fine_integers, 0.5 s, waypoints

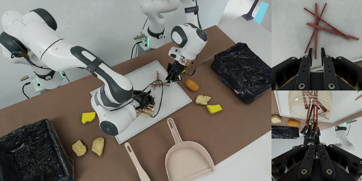R 518 40 160, -42 74 -52, -88 -48 2, 2. L 428 238 29, -6 -32 -94, -99 15 1, 21. Camera 906 -237 961, -46 24 -85, 46 89 0
51800,4026,15959,-20435,12263,11675,176,42769,23828,2892,18670,-21719,3018,2109

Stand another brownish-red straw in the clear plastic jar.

51865,3448,13795,-20384,12092,11571,0,42610,23662,2002,18618,-21631,3229,2054
